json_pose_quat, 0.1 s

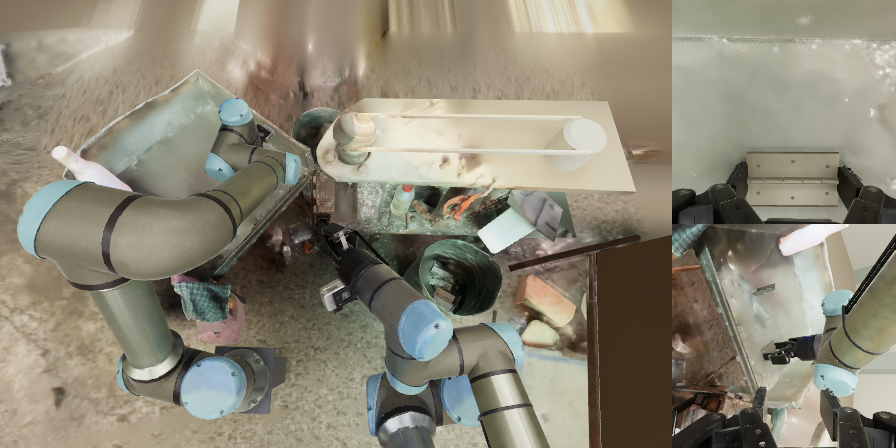R 300 38 785, 65 54 -53, 51 20 83, 46. L 612 267 484, 0 0 -100, -58 -81 0, 74. Camera 77 0 1461, 35 2 -94, 2 -100 -1
{"right": {"position": [0.300, 0.038, 0.785], "rotation": [0.168, 0.440, 0.757, 0.453], "gripper": 0.046}, "left": {"position": [0.612, 0.267, 0.484], "rotation": [0.001, 0.952, -0.307, 0.001], "gripper": 0.074}}

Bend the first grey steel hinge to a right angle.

{"right": {"gripper": 0.045}, "left": {"position": [0.605, 0.269, 0.507], "rotation": [0.010, 0.941, -0.339, 0.005], "gripper": 0.033}}
